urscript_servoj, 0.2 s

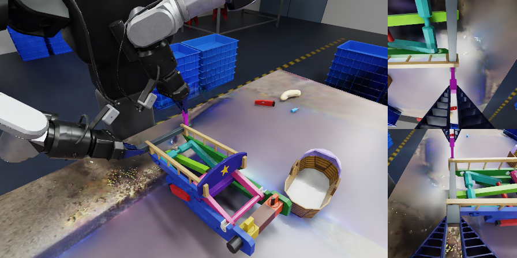R joints -40 -88 77 -121 23 -25 -37, 226 -117 91, 5 86 -51, 99 2 14, 22. L joints -112 28 -90 -123 94 88 57, 214 61 146, 14 29 -95, -99 -2 -15, 12. Camera 720 -321 550, -61 51 -60, 64 77 0
servoj([-0.6960, -1.5359, 1.3443, -2.1051, 0.4035, -0.4299, -0.6408]) # right
rq_move(201) # right
servoj([-1.9507, 0.4813, -1.5707, -2.1392, 1.6350, 1.5353, 1.0022]) # left
rq_move(226) # left

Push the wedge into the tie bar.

rq_move(255) # right
servoj([-1.9435, 0.4756, -1.5781, -2.1331, 1.6259, 1.5291, 1.0011]) # left
rq_move(255) # left
